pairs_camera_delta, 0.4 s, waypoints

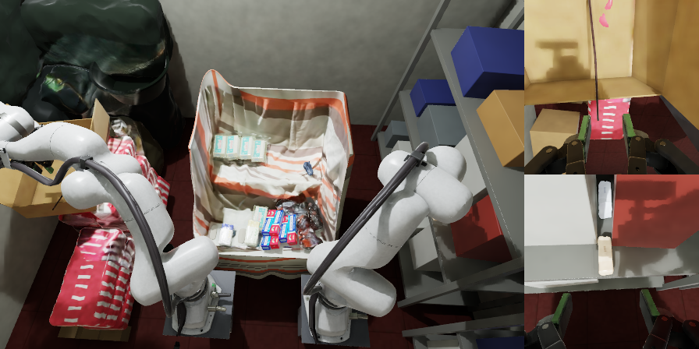R 765 112 1310, 64 43 64, -5 85 -52, 79. L -854 -15 1187, 5 63 78, 99 -11 3, 40. Camera 1240, 0 -51 -86

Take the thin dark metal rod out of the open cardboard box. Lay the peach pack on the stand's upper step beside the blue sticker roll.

R: position x=+64 y=+63 z=+95 rotation rx=-0.1 ry=+3.2 rz=-2.6 grip=-5 | L: position x=-24 y=+63 z=+106 rotation rx=-3.6 ry=-1.6 rz=+0.0 grip=-1
